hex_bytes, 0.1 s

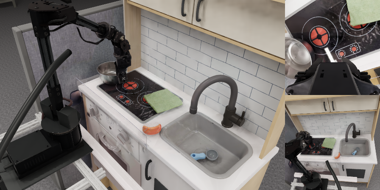R -75 510 812, 0 99 15, 25 15 -96, 35. Camera 658, 0 59 81, 100 0 0

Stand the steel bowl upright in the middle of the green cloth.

7EE7A780F7F37E47D34DE
